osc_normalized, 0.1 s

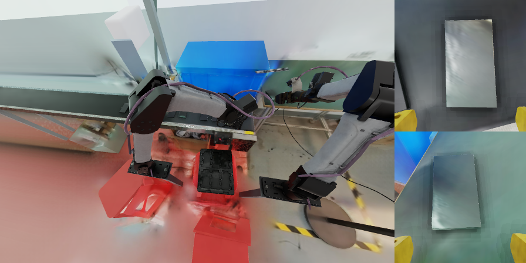R 534 -380 20, 70 30 -65, 39 -92 0, 71. L 293 -62 48, 53 -12 -84, -24 -97 -1, 72. Camera -81 11 546, 49 16 -86, 17 -98 -8

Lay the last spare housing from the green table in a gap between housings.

[0.000, 0.000, 0.000, 0.000, 0.000, 0.000, -0.52, 0.000, 0.000, 0.000, 0.000, 0.000, 0.000, -0.54]
